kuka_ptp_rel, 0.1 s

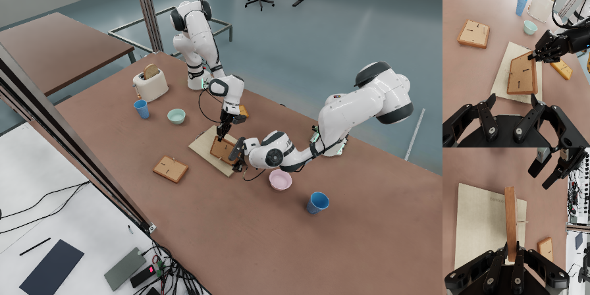R joints 39 27 20 -113 -64 145 16, 404 18 114, 53 7 -85, 85 2 53, 23. L joints 30 34 -58 -124 -17 142 69, 470 176 134, -22 -59 -78, -94 -9 34, 87. Camera 1017 493 1056, -48 -37 -80, -60 80 -1

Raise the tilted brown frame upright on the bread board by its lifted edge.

R: PTP_REL {A1 -2.30, A2 0.82, A3 1.71, A4 1.49, A5 4.86, A6 -0.69, A7 -5.33}
R: GRIP(0.0)
L: PTP_REL {A1 2.02, A2 0.26, A3 -1.66, A4 -1.27, A5 -0.95, A6 1.49, A7 2.42}
L: GRIP(86.4)
